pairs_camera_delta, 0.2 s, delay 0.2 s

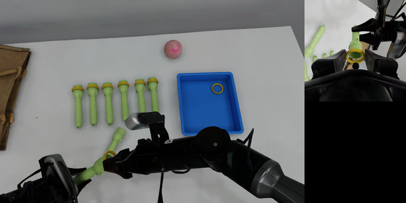R -79 131 497, -84 23 50, -51 -1 -86, 39. L -165 180 546, 52 -7 85, -46 -86 21, 22. Camera 747, 0 -39 -92

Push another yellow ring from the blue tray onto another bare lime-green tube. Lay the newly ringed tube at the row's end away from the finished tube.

R: position x=-5 y=+3 z=+2 rotation rx=-0.4 ry=-0.2 rz=-0.2 grip=-39 | L: position x=+0 y=+0 z=+0 grip=-22
